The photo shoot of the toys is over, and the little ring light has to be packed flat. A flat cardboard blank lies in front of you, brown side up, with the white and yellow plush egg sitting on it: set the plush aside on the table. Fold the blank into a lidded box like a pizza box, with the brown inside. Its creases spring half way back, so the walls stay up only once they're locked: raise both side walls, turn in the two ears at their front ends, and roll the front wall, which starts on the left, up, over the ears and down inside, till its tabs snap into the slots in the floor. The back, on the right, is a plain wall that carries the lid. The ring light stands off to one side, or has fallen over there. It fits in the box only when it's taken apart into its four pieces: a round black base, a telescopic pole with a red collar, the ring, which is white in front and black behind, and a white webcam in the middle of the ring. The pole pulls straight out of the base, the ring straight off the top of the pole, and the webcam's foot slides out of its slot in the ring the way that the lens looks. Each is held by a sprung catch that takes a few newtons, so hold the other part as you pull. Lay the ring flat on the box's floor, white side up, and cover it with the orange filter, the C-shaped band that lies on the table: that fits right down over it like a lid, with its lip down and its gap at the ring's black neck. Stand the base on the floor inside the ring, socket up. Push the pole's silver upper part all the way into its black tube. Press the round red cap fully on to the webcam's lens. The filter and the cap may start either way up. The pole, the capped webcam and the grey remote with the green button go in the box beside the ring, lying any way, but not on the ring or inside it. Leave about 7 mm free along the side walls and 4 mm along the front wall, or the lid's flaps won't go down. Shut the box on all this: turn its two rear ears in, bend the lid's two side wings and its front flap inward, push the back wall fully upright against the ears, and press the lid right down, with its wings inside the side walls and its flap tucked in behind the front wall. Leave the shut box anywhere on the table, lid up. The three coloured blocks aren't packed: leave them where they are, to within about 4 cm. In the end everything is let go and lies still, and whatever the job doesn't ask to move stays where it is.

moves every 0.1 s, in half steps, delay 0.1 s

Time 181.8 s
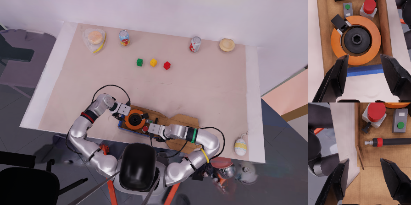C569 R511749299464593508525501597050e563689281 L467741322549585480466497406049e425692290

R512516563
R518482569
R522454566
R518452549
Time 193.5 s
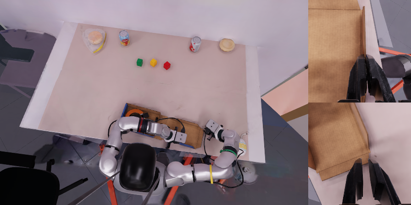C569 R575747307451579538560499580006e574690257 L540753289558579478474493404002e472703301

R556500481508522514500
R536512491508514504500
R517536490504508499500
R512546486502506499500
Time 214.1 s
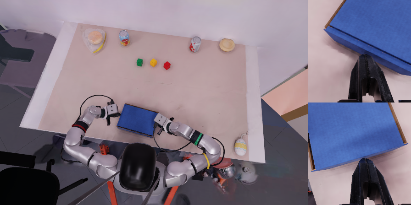C569 R510750315445577532550501586000e568700274 L456754328569571514522497402000e418701280

R516438498
R500444497
R476476501 L489482508500494503530
R453498510496504498500 L478464514499488506530
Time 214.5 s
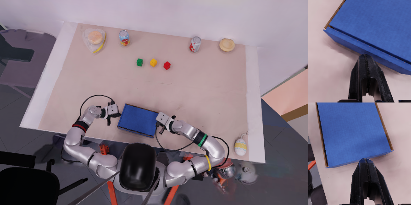C569 R510740314443576532548499587000e569695273 L457754328569571513521497402004e418700280

R436504518 L472452516498486507521
R439506525496506495500 L470450517496484505534
R438510524496506495500 L469452518496484505531
R439514525495506494500 L467450519499484506518
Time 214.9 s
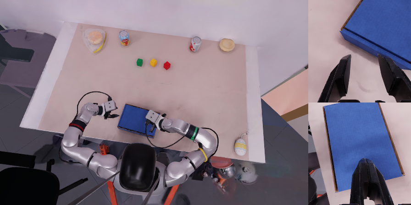C569 R498739316441575531547500588000e563697282 L454747330566573516527497404041e417697279

R470512520498508494500 L477468512500488503500
R468510521500506493500 L485484506498492501500
R461510521501506494500 L492496503
R448510521499504496500 L492496503
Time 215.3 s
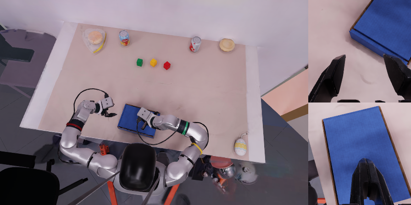C569 R486740319442576531548501588000e553699290 L451741332564575519532497405059e417694278

R465508523499506496500 L495496504
R473514520499504496500e461520514 L495496504
R483518517501504494500e470524510 L495496504
R487518517502504496500 L497498502
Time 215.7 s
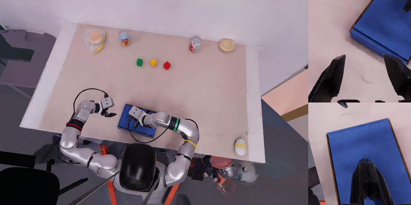C569 R477742321442576529547502588000e545701294 L450741332564575519533496406059e417694278

R496512518504504495500 L497498502
R501514512
R504518509
R506520508
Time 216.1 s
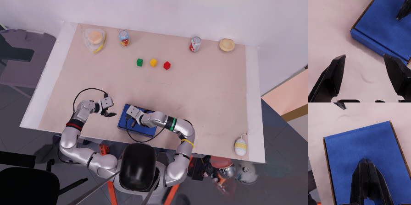C569 R475744323443576531549501587000e541703295 L450741332563575520533497406059e417694278

R504522505
R504522505
R506516505
R506510505
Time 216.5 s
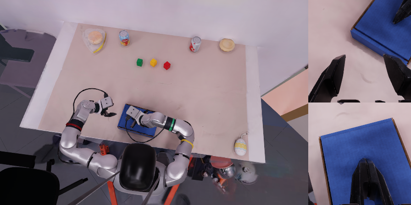C569 R474746323443577531549501587000e541705295 L450741332563575520533497406059e417693278

R508506504
R508506504
R508506504
R508506504
R507506502
R506504501
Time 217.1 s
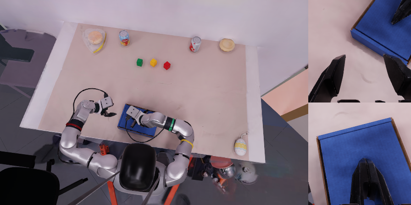C569 R474747323444577531549501587000e541705295 L450740332563575520533497406059e417693278

R506504501
R504504499
R504504499
R504504499
R504504499
R504504499
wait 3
R518476497 L500500500501500502508
R533450491 L500500500501500502508
R528442487498500504500 L500502500500502500505
R523438481502500513527 L502502499500502500509
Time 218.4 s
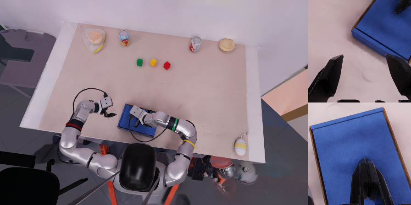C569 R481745323448580532551498586000e545703294 L450740332563575520534497406067e417693278

R536446478505502514527 L502502499500502500508
R535452479505500514519 L502502499500500500505
R538458477505500514531 L500502500500500500509
R540462480505500514529e551504462 L499502498500500500508
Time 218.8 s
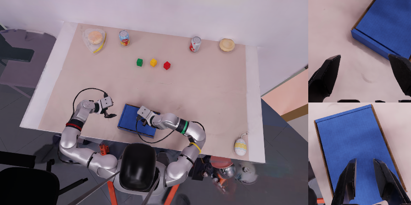C569 R491739321447578535554498584033e554700289 L450740332563575520533497406077e417693278

R539464479505502514516e549506459
R513466488507498512500
R514466495507500510529
R512472493506498511529
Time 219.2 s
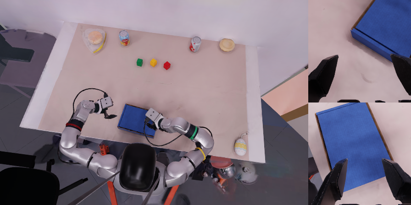C569 R499736318446576537556499583061e562701283 L450741332563575520533497406082e417694278

R518474494504502509517
R509476496506500511500
R502474499506498511500
R502476499504498509500
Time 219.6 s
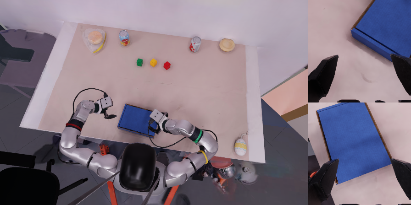C569 R504734316445575538557500582083e566700278 L450741332563575520533497406082e417693278

R501478502506500508500
R503480500504500509500
R503480500504500509500
R500478503506500508500
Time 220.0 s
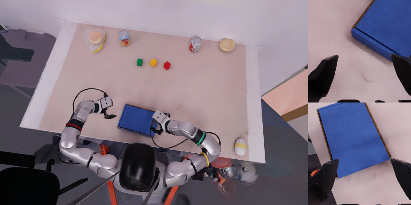C569 R507734315445574538557500582083e568699276 L450741332563575520533497406082e417693278

R492480503506500508500
R488484504506498508500
R488484504503498508500
R489484506505500506500
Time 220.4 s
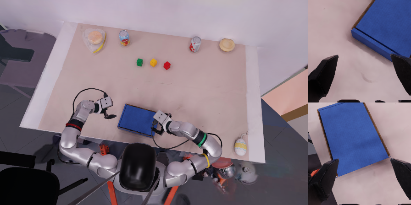C569 R507733315444574539557500582083e569698274 L450741332563575520533497406082e417693278

R490484507505500506500
R491488504503500508500
R494492502
R497496502
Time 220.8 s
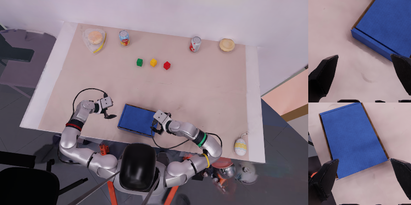C569 R506731315443571540557500582083e569698274 L450741332563575520533497406082e417693278

hold
hold
hold
hold
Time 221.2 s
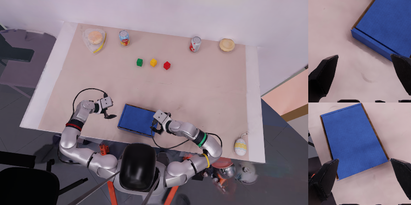C569 R506731315442571540557500582083e569698274 L450741332563575520533497406082e417693278

hold
hold
hold
hold
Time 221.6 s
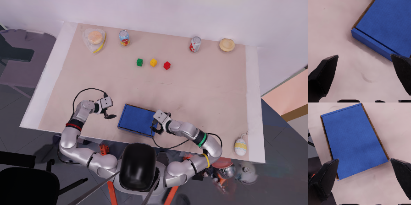C569 R506731315442571540557500582083e569698274 L450741332563575520533497406082e417693278

hold
hold
hold
hold
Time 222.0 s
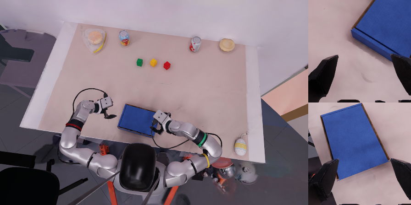C569 R506731315442571540557500582083e569698274 L450741332563575520533497406082e417693278

done
